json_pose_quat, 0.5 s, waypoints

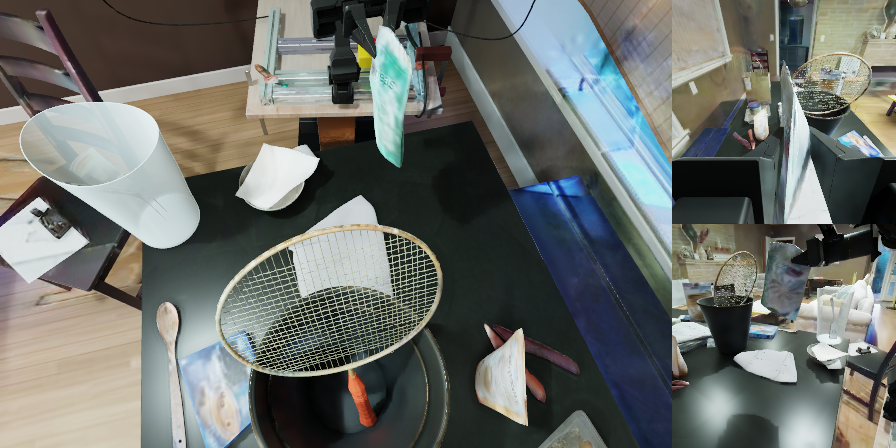R 352 58 458, 95 20 -22, 21 -98 0, 19. Camera 826 -6 834, -44 -2 -90, 1 100 -2
{"arm": {"position": [0.352, 0.058, 0.458], "rotation": [0.065, -0.775, -0.083, -0.623], "gripper": 0.019}}

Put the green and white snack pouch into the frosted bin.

{"arm": {"position": [0.364, 0.042, 0.487], "rotation": [0.040, -0.764, -0.049, -0.642], "gripper": 0.014}}
